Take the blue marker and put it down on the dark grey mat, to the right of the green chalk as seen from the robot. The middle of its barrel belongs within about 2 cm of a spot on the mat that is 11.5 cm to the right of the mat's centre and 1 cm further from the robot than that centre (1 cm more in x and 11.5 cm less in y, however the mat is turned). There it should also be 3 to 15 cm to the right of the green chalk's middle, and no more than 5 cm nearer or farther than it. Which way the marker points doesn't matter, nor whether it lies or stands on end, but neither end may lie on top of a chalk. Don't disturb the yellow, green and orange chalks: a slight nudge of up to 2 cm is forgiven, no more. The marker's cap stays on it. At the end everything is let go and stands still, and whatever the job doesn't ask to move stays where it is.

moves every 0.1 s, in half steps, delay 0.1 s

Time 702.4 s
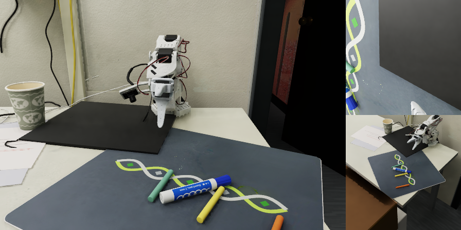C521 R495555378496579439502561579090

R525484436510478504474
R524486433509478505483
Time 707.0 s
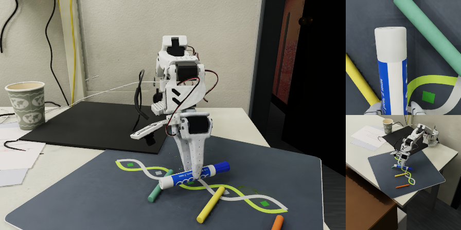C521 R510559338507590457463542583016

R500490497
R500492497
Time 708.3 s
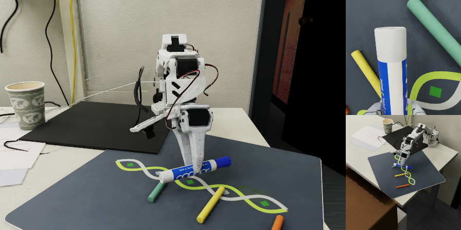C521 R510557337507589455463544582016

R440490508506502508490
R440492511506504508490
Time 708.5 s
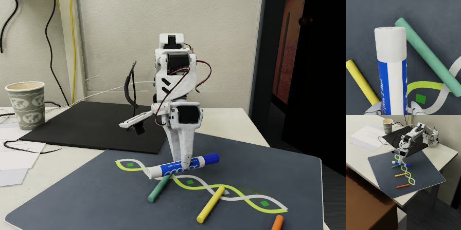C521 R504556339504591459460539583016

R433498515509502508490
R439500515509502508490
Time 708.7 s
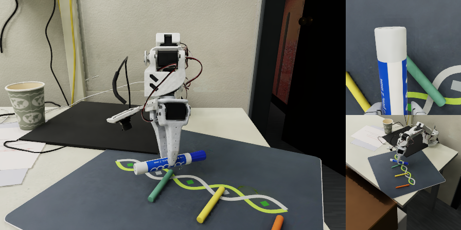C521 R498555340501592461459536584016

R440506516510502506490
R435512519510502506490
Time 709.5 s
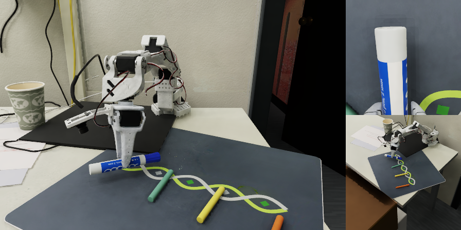C521 R482560345495596472457523587016

R493528505
R496518504503502500514
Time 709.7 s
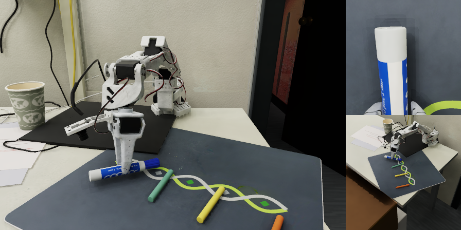C521 R481562345495596472456523587016

R497512503501502499514
R495510503500502500512
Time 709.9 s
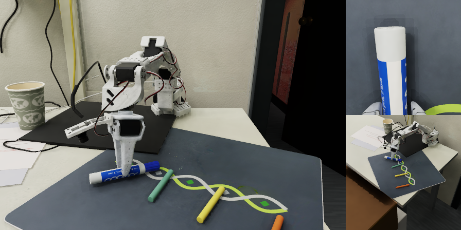C521 R481563345495596473456523587022

R497508503
R497508503
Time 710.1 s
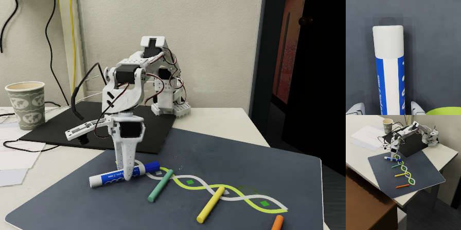C521 R481564346496596473456522587029

R496506502
R496504502
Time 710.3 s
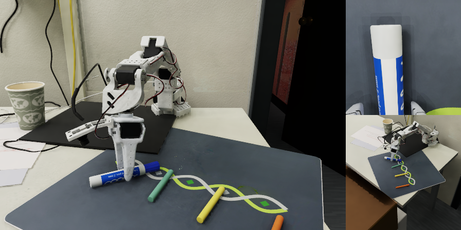C521 R481564346496596473456522587029

R498486506
R499470510
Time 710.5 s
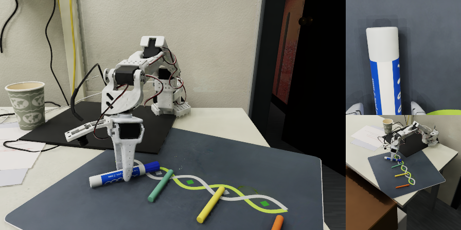C521 R481564346495596473457522587029

R498446511500500500506
R501434517503500500506
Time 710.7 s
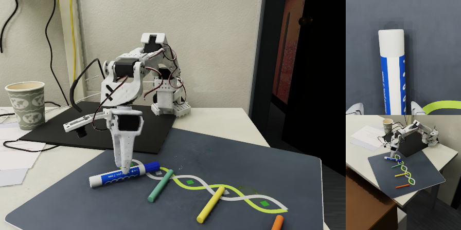C521 R481560347495596472457523587031

R501424511493500502507
R501420508486500504500
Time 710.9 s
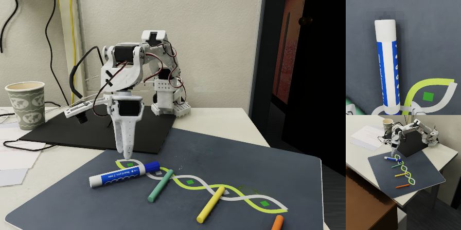C521 R481554349495596474457522588035

R500452506493500502500
R500484503
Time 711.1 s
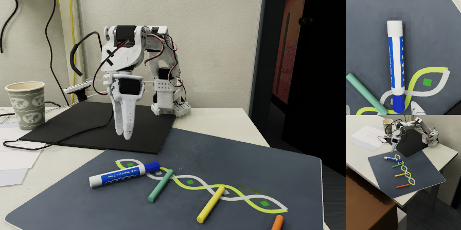C521 R481547349494595469457525587038

hold
hold
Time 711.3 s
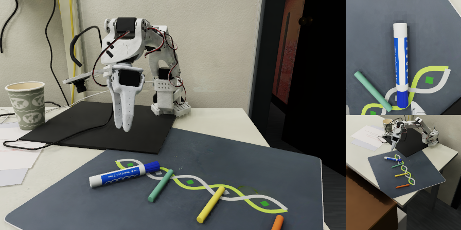C521 R481545349494594467457527586038

hold
hold
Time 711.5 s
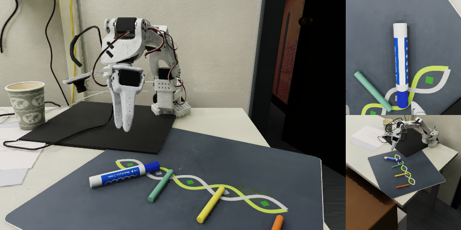C521 R481545349494594467457527586038

hold
hold
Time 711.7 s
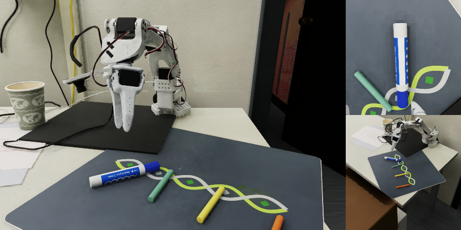C521 R481545349494594467457527586038

hold
hold
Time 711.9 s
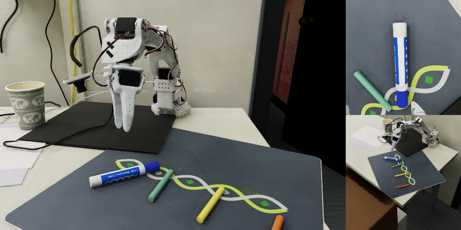C521 R481545349494594468457527586038

hold
hold
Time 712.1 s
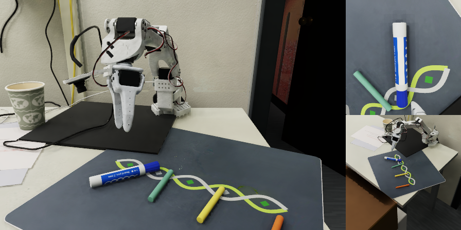C521 R481545349494594468457527586038

hold
hold
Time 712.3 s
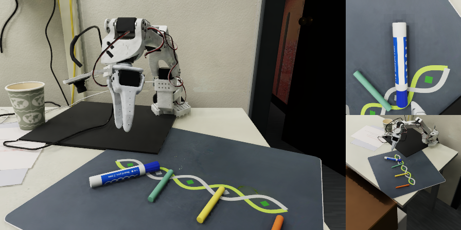C521 R481545349494595468457527586038

hold
hold
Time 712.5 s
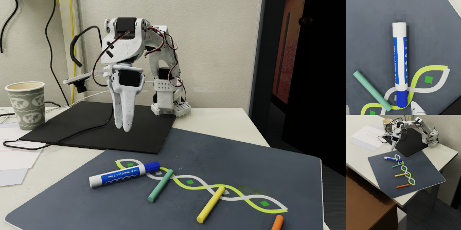C521 R481545349494595468457527586038

done
